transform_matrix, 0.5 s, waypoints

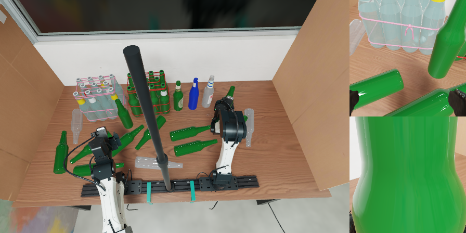R 463 -373 134, 83 -54 -11, -54 -84 0, 66. L 215 319 212, 86 28 -43, 30 -95 -1, 90. Camera -200 -23 1008, 55 -1 -84, -4 -100 -1
right matrix: 0.093 -0.545 0.833 0.463 -0.055 -0.839 -0.542 -0.373 0.994 0.004 -0.108 0.134; gripper: 0.066
left matrix: 0.410 0.303 0.860 0.215 0.119 -0.953 0.279 0.319 0.904 -0.012 -0.427 0.212; gripper: 0.090

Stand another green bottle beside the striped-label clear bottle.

right matrix: 0.116 -0.545 0.831 0.454 -0.073 -0.839 -0.540 -0.372 0.991 0.002 -0.137 0.114; gripper: 0.025
left matrix: 0.411 0.304 0.859 0.215 0.120 -0.953 0.279 0.319 0.904 -0.012 -0.428 0.212; gripper: 0.091
